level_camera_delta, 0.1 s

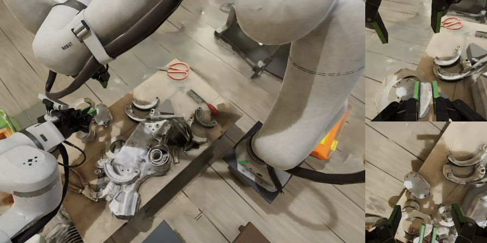R -316 554 380, -1 100 1, 98 2 -18, 82. L -332 596 291, 34 57 75, 91 0 -42, 23. Camera 767, 0 92 39, 100 0 0

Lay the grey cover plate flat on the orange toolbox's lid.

R488511497499486499501 L474501471499497501477
